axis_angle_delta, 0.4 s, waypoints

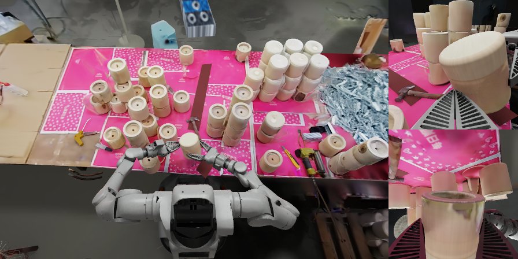R 438 -8 207, 55 79 -28, -80 59 10, 114. L 478 74 179, 37 -86 -36, -92 -39 0, 0. Camera -133 3 1525, 47 -1 -88, -2 -100 0

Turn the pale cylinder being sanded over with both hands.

right position: 0.0 0.5 0.6; rotation: -0.39 -0.85 0.34 6.0; gripper: 11.1
left position: -0.4 -0.8 0.5; rotation: -0.68 -0.07 -0.73 1.1
